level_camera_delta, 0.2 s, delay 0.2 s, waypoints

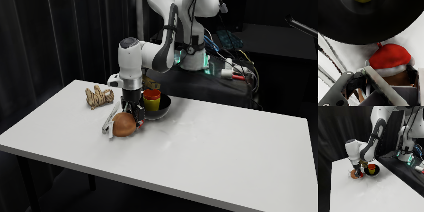R -101 720 1091, 0 100 0, 62 0 -79, 63. Camera 756, 0 51 86, 100 -1 0

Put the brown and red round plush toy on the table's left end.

R502496492500499499460
